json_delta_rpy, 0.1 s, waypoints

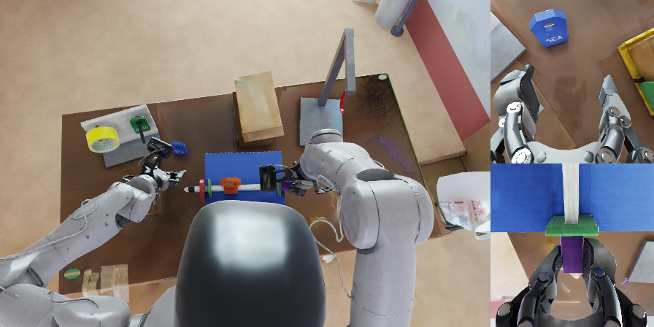R 418 -114 173, -3 23 -97, 99 14 0, 24. L 461 252 98, 66 -23 -71, -31 -95 1, 71. Camera 74 -3 1224, 35 2 -93, 10 -99 1

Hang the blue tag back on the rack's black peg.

{"right": {"position": {"x": 0.7, "y": 0.3, "z": -0.1}, "rotation": {"roll": 0.7, "pitch": 0.2, "yaw": 0.0}, "grip": 0.00}, "left": {"position": {"x": 12.1, "y": -0.8, "z": 2.0}, "rotation": {"roll": -0.1, "pitch": -1.1, "yaw": 3.9}, "grip": 0.60}}
